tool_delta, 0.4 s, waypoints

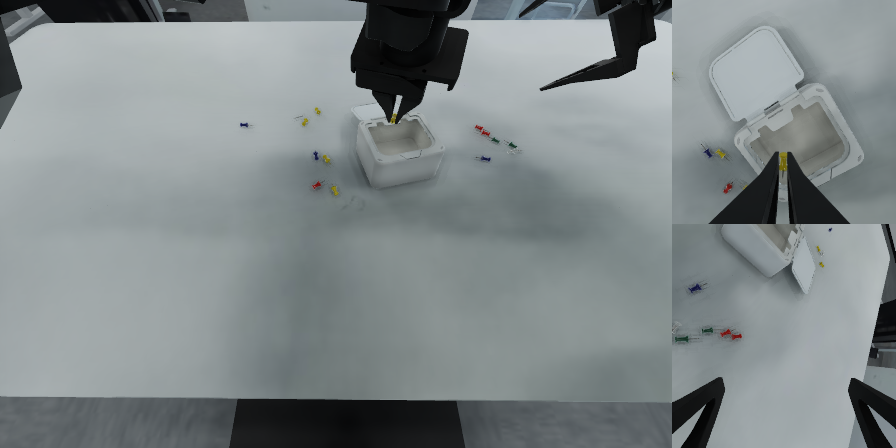R 282 177 388, -74 66 14, -46 -64 61, 99. L 75 207 292, 6 97 22, 95 2 -32, 6. Base. Camera 288, -1 86 51, 100 1 0

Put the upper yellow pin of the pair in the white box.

R500500500500500500501 L490513535497498501494
